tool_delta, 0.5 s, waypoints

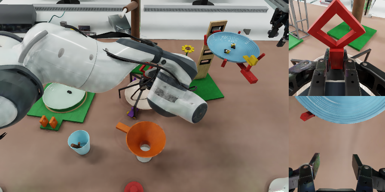R 515 387 625, 0 100 1, -12 -1 99, 54. L 24 577 599, -44 38 81, 88 1 48, 20. Camera 728, 2 76 65, 100 -3 0

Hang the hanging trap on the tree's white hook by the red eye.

R500500500500500500499 L555489485488501505480
